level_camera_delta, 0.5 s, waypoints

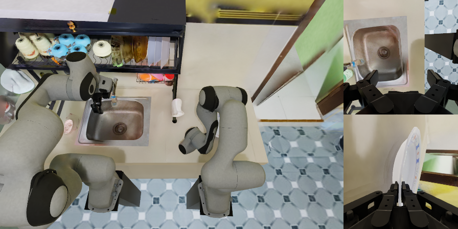R 327 1259 556, 72 44 53, 34 -90 27, 5. L -335 818 513, 0 100 0, -5 0 -100, 85. Camera 1312, 2 87 49, 100 -2 0

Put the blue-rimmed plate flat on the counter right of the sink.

R503502496501498499495
